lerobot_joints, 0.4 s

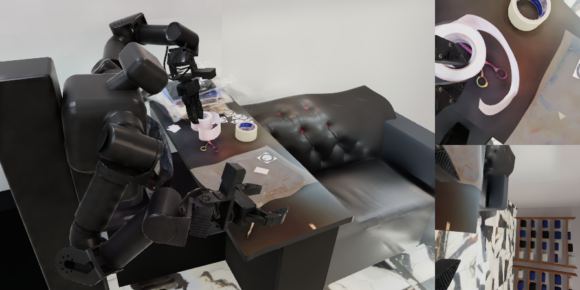R joints 27 -9 -51 -160 -32 56 35, 371 -331 165, 93 25 -26, 26 -97 1, 103. L joints 44 100 66 -130 138 80 34, 300 247 119, 19 -19 -96, -71 -71 0, 25. Camera -24 -1018 844, 26 80 -54, 95 -30 0
{"right_j1.pos": 27.2, "right_j2.pos": -8.6, "right_j3.pos": -51.1, "right_j4.pos": -160.3, "right_j5.pos": -32.1, "right_j6.pos": 56.5, "right_j7.pos": 35.3, "right_grip.pos": 100, "left_j1.pos": 44.2, "left_j2.pos": 100.5, "left_j3.pos": 65.9, "left_j4.pos": -130.5, "left_j5.pos": 138.0, "left_j6.pos": 79.9, "left_j7.pos": 34.2, "left_grip.pos": 24}

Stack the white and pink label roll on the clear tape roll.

{"right_j1.pos": 27.2, "right_j2.pos": -8.6, "right_j3.pos": -51.1, "right_j4.pos": -160.3, "right_j5.pos": -32.1, "right_j6.pos": 56.5, "right_j7.pos": 35.3, "right_grip.pos": 100, "left_j1.pos": 53.0, "left_j2.pos": 117.9, "left_j3.pos": 70.7, "left_j4.pos": -111.7, "left_j5.pos": 117.7, "left_j6.pos": 77.3, "left_j7.pos": 12.5, "left_grip.pos": 0}
